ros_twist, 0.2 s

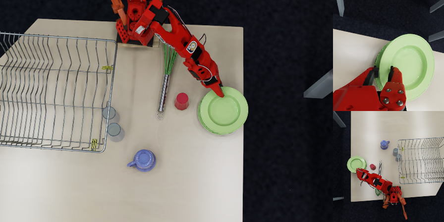R 129 249 52, 25 53 -81, 90 17 39, 16. Camera 468 140 1262, -22 -2 -98, -13 99 1

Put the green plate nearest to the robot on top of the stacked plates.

twist: {linear: {x: -0.001, y: -0.011, z: -0.029}, angular: {x: -0.07, y: 0.02, z: 0.02}}
gripper: {position: 0.000}
